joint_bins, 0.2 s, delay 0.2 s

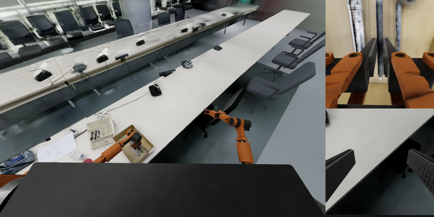R joints 112 -78 -85 -77 17 52 -8, 625 -395 297, 76 1 -65, -2 -100 -3, 73. L joints -95 -98 124 -64 3 72 -83, 381 221 38, 0 -1 -100, 74 -68 1, 9. Torso joints 240. Base. Camera 58 0 1043, 61 0 -79, 1 -100 0

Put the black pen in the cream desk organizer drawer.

128 128 128 128 128 128 128 255 131 130 129 103 128 150 128 0 128 128 128 128
